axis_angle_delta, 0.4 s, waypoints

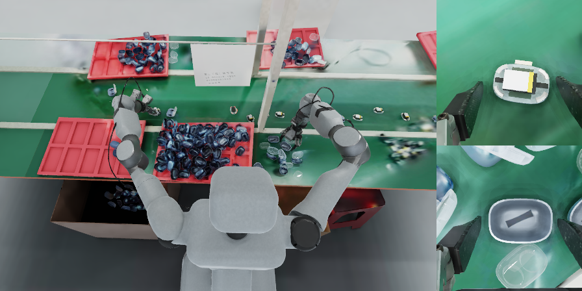R 525 -302 20, -20 17 -97, 66 75 -1, 77. L 743 468 10, 47 -25 -85, -48 -88 0, 71. Camera -140 47 1247, 47 2 -88, 4 -100 0

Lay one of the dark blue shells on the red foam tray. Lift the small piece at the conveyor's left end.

right position: 0.0 0.0 0.0; rotation: 0.40 -0.47 -0.78 0.2; gripper: 7.3
left position: 0.0 -0.2 0.0; rotation: -0.94 0.31 -0.16 0.3; gripper: 6.7
